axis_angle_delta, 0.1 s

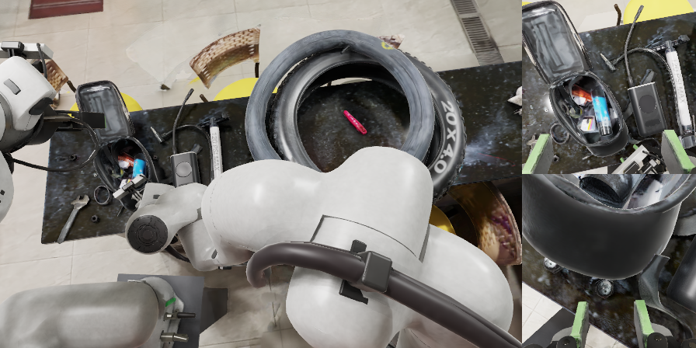R 240 295 46, 29 27 -92, 69 -72 1, 43. L 346 360 379, 46 -1 -89, 2 -100 2, 91. Camera 67 -5 907, 33 3 -94, 4 -100 -1

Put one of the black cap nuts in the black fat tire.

right position: 0.6 1.4 -1.8; rotation: 0.98 0.05 0.21 0.5; gripper: 4.3
